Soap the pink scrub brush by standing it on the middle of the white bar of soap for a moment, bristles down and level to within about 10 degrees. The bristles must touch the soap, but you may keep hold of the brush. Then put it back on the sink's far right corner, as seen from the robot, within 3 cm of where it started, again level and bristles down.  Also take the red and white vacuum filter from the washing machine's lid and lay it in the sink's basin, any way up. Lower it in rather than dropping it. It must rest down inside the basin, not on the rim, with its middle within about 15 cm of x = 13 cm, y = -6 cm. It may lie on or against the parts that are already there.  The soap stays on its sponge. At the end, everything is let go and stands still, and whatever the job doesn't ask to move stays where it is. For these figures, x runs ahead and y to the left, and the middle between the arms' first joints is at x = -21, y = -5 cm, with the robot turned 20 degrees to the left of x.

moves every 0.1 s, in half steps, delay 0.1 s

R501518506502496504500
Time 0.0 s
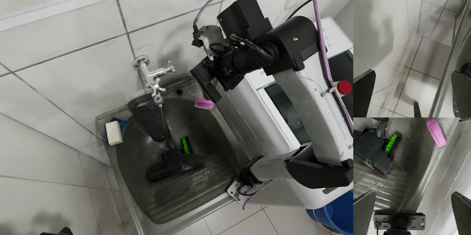C567 R526619323466587536569497572087 L430619225440554559570500572087

R502534514503490505500
R505558524506482513495
R503560534514474520495
R498576543520464528493
R492584554525456535500
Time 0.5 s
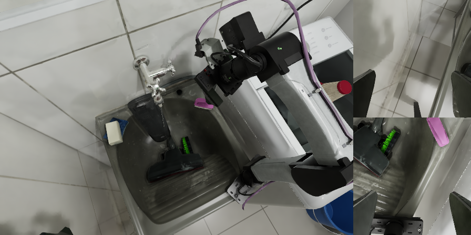C567 R530634326464588531567501575082 L430619225440554559570500572087

R487594563527450538493
R482596570530446541495
R476590573533444542492
R476590573535444541495
R476580566530448537495
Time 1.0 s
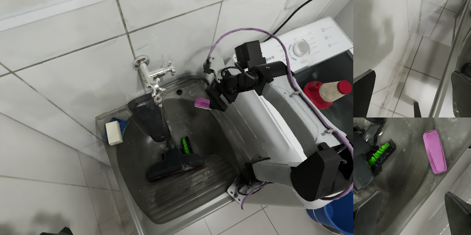C567 R534660334443578526549507587071 L430619225440554559570500572087

R478568557529454533500
R477542546527462529500
R480528533523468525500
R482508519517476518500
R485496509511484515500
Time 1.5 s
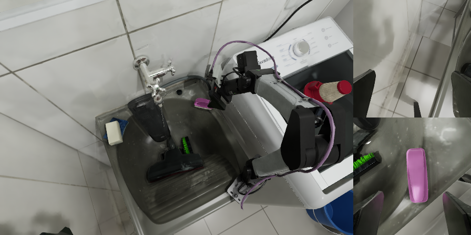C567 R533675343429567520530503595068 L430619225440554559570500572087

R487492500508488512500
R489494496502492510500
R493496494500494509500
R494496492499494507500
R495498494498496505500
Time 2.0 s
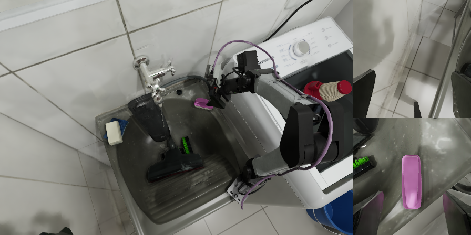C567 R532674345426564520525499597068 L430619225440554559570500572087

R497500493
R497502495
R499504494
R500504496
R502502495
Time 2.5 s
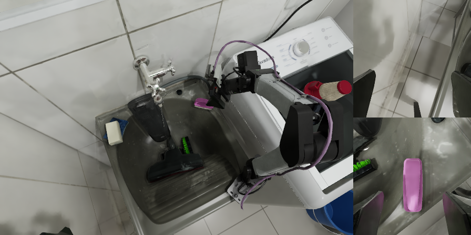C567 R531674345424562519524500597068 L430619225440554559570500572087

R503502496
R501502497
R499516498
R496532500
R494556501498498501500
R491568509
R490564516507498501500
R490556520512498501500
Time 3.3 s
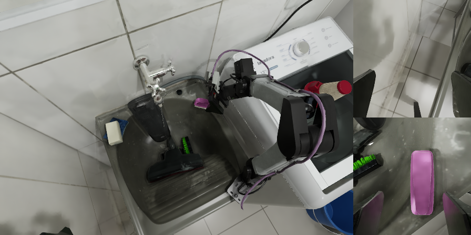C567 R531684342424564514524506597068 L430619225440554559570500572087

R490538527514498502500
R492526526514500502500
R493510523514500502500
R491500519512500501500
R492496517510500502500
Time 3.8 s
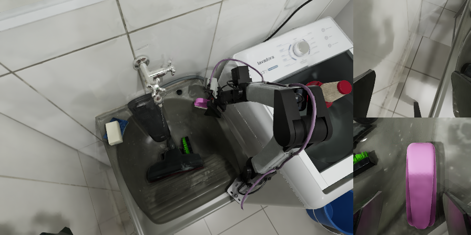C567 R531693342424563515524505597068 L430619225440554559570500572087

R493496514507500501500
R494496511507500501500
R493496510
R494498507
R495498504
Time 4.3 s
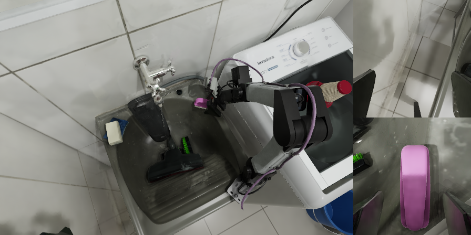C567 R531692344424562518524501597068 L430619225440554559570500572087

R496498502
hold
hold
hold
hold
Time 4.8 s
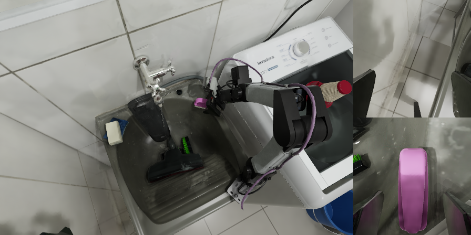C567 R531692344424562518523500597068 L430619225440554559570500572087

R500500500497500499460
R500500500499500498460
R500500500499500498460
R501500502499500498471
R503500501500500500473
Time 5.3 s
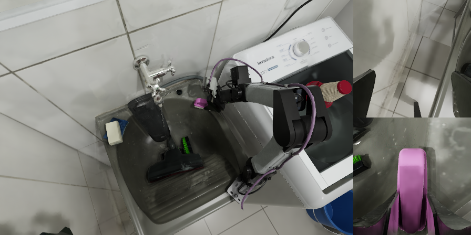C567 R530692344423562518523500597028 L430619225440554559570500572087

R503500501500500500474
R503500501499500498474
R503500501499500498474
R503480501
R502460504
R500434496
R498410490
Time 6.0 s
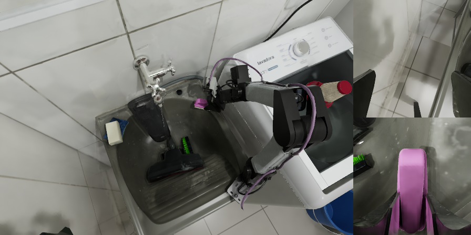C567 R530691344424563516523503597027 L430619225440554559570500572087

R492410460507506501490
R487426433504512500490
R481452394500520500490
R479472369495524498490
R463476369495530498490
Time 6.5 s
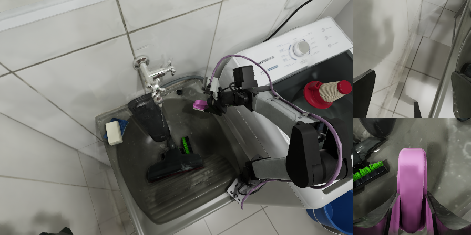C567 R527677331424562520526500597027 L430619225440554559570500572087

R449468385500536500490
R425470409501542502490
R412474429501548502490
R395476459501556502490
R386474478504562505490
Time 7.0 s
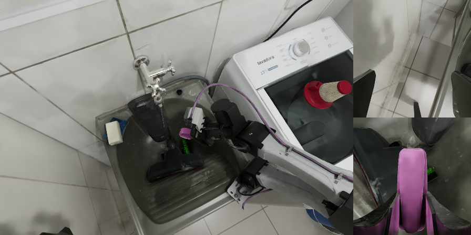C567 R511674300428566521529501596027 L430619225440554559570500572087

R371458498510564511490
R353440511516564519490
R337428520519562526490
R331430526518560529490
R332444541515550528490
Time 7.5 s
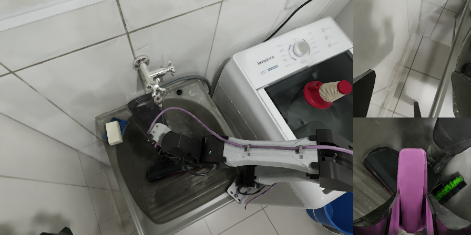C567 R487676289441573535548497587027 L430619225440554559570500572087

R334454551512538525490
R342462567511528524490
R345466574510518522490
R363470579509514520490
R378474583510512517490
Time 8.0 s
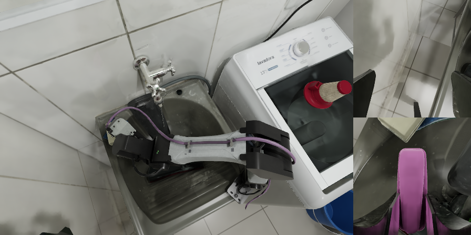C567 R456675295444569545560498580027 L430619225440554559570500572087

R403474572509508515490
R421476557510506513490
R441480545509502509490
R452480538508502507490
R470482531507502506490
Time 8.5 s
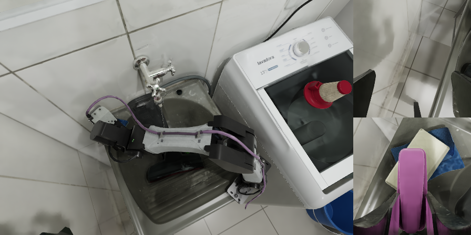C567 R440675304442566548564500577027 L430619225440554559570500572087

R483482525507502506490
R490482522508502503490
R490482520508502503490
R490482520509502505490
R488482521507502506490
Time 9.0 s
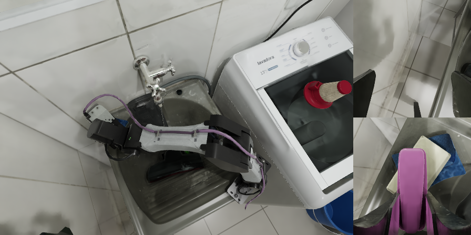C567 R438675305442566548564500577027 L430619225440554559570500572087

R490484520507502506490
R489484518507502506490
R492488512504502505490
R493492508504502505490
R494494505
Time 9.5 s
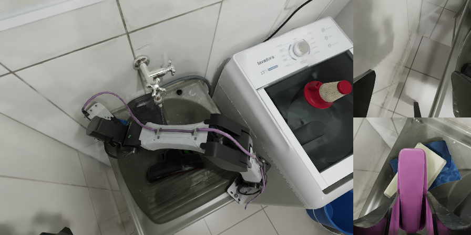C567 R437674307442565549563499577027 L430619225440554559570500572087

R495496504
hold
hold
hold
hold
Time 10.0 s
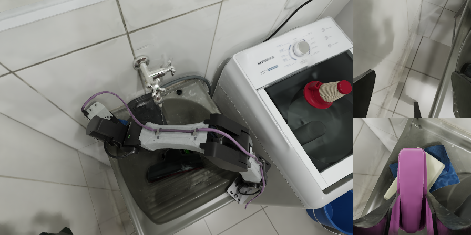C567 R437673308441563550564499577027 L430619225440554559570500572087

hold
R495514504
R492528511
R491544513
R492554512
R497544508
R501538502
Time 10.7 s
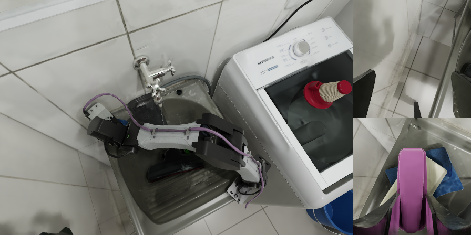C567 R435679310441563551565498576027 L430619225440554559570500572087

R505528497
R511528495
R515530495497498495490
R517530494497498493490
R517530494497498493490
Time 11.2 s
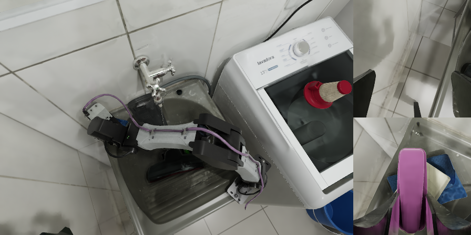C567 R433680311439560552565500576027 L430619225440554559570500572087

R517530494497498493490
R515526495497498493490
R509516496
R507512497
R507512497
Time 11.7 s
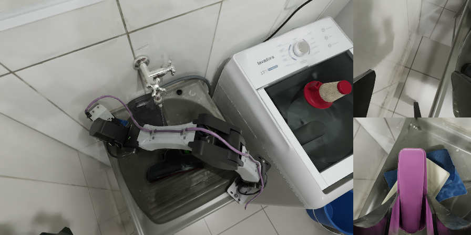C567 R434682311440562552565499576027 L430619225440554559570500572087

R506510495
R505510496
R505508496
R505508496
R505508497
R505508497
R505508497
R505508497
R505508497
R505506497
R505506497
R505506497
R504506498
R504506498
R504506498
R504504498
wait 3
R502484499
R503464496
R506440493
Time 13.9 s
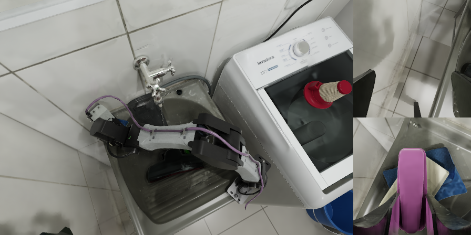C567 R435682310441562551564499576027 L430619225440554559570500572087

R508416489
R526412479
R541410470502500508490
R564416457502500514490
R571422445505500520490
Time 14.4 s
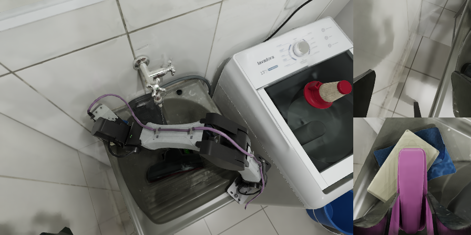C567 R443681308447569549564494577027 L430619225440554559570500572087

R583422437505502524490
R586422438506506528490
R590416456507508534490
R588408472508510540490
R590408500509504542490
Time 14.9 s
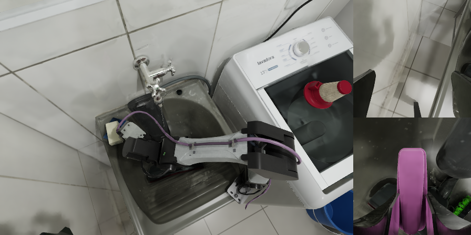C567 R472682293451575545559490580027 L430619225440554559570500572087

R590414518509496542490
R587420541508486540490
R585424560506480537490
R580428567507472534490
R581434561507464530490
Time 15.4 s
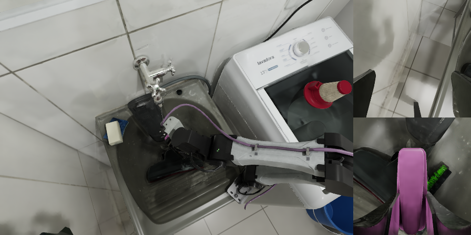C567 R501678298446572544560496580027 L430619225440554559570500572087

R584448562509458524490
R584456562511452519490
R567466577513446518490
R548470590516440519490
R518464615521438521490
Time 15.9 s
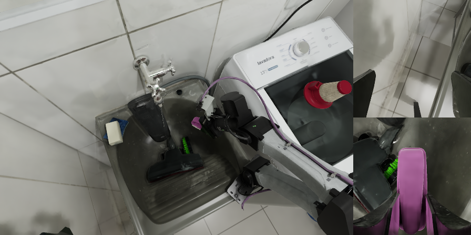C567 R527678315439572534554505584027 L430619225440554559570500572087

R497456640529440524490
R486454641536446525490
R484462636539454522490
R481476606535466519490
R478488581531478514490
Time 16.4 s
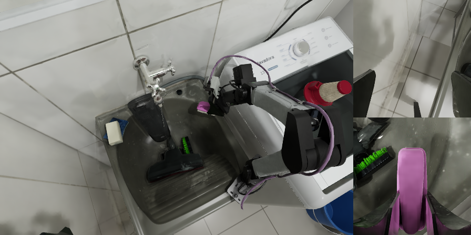C567 R532684336429569515531511594027 L430619225440554559570500572087

R478486561528486513490
R478480561530490512490
R478468561530494512490
R479458558530496512490
R480452556530496512490
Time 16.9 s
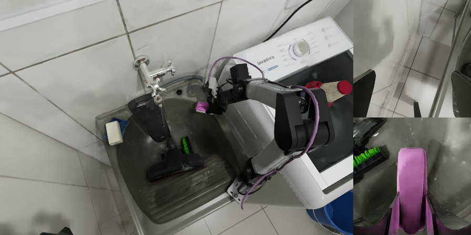C567 R532690339427568510525512596027 L430619225440554559570500572087

R481452553527496512490
R482452550527496512490
R481454549527496512490
R484458545525496511490
R488466532519498507490
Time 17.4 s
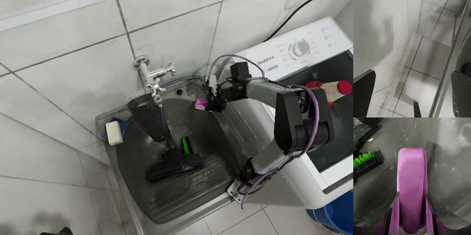C567 R531688342425565513524507597027 L430619225440554559570500572087

R492474521513498505490
R496484511507500501490
R500488504
R501492502
R502496499
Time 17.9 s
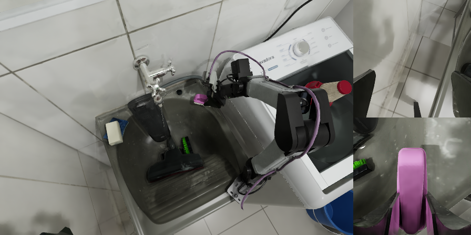C567 R529685346423562517523502597027 L430619225440554559570500572087

hold
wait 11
R500514500
R501528502
R499536503
R500544504
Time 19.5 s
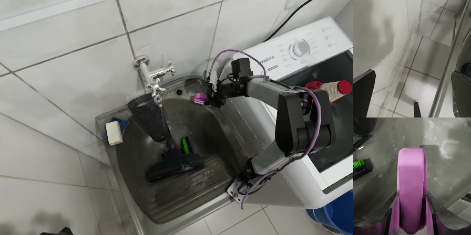C567 R529684346423562518523500597027 L430619225440554559570500572087

R500552500
R500554496493500499490
R500548496495500498490
R498544496
R499538494
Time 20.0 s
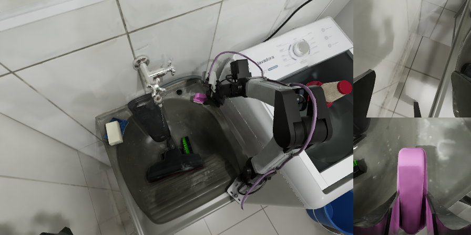C567 R529687348423561519523498597027 L430619225440554559570500572087

R500536491493500499490
R501534488493500499490
R500534487493500499490
R500534487493500499490
R500534487491500500490
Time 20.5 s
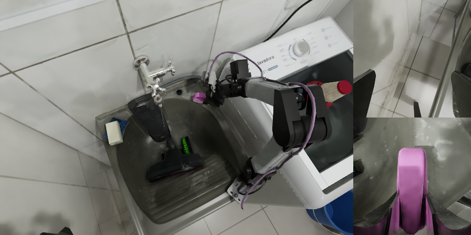C567 R529688349423561520523497597027 L430619225440554559570500572087

R499528489493500499490
R499516494
R499504498
hold
hold
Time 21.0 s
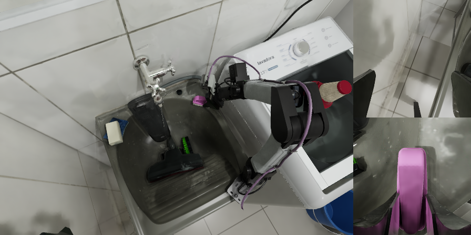C567 R529692347424562518523500597027 L430619225440554559570500572087

hold
hold
R499500498498500501540
R499500498497500499540
R499500498497500499533
hold
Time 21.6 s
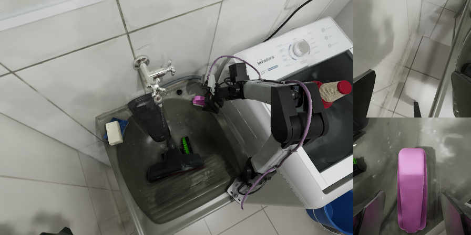C567 R529692347424562518523500597065 L430619225440554559570500572087

hold
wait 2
R502480499
R501458502
R508420503
R514386507504502500500
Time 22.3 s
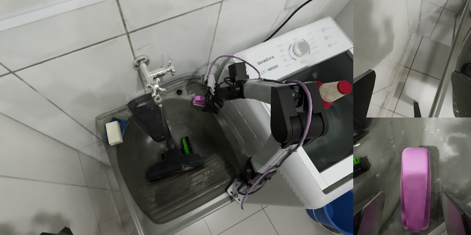C567 R529691347424563516523503597065 L430619225440554559570500572087

R533370505507526501500
R548376500507548501500
R571394496501570502507
R583414492496580502507
R587426497494584501508
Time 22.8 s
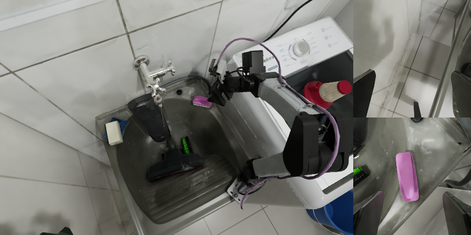C567 R535669347429561535543498590070 L430619225440554559570500572087

R589426503496586502505
R593428501496586502507
R598430496496588502500
R601434495496588502506
R604428496500588500500
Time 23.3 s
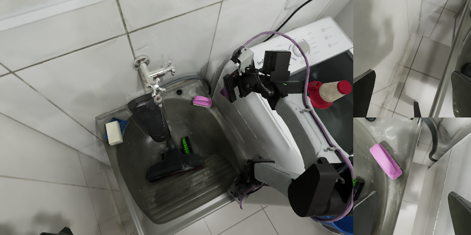C567 R550655347454562563581501559081 L430619225440554559570500572087

R609422498504590500506
R614416498508590498500
R636416490510586502500
R657414482511580508500
R673422474511574510500
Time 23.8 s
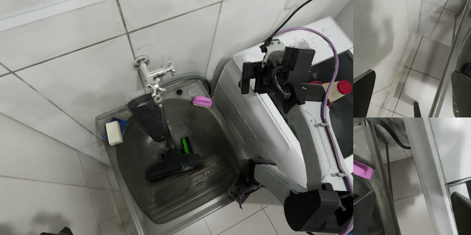C567 R570645345489564576599503511087 L430619225440554559570500572087

R668428468514566511500
R658440464512556512500
R648448467512550512500
R646458472512546512500
R646464476512546512500
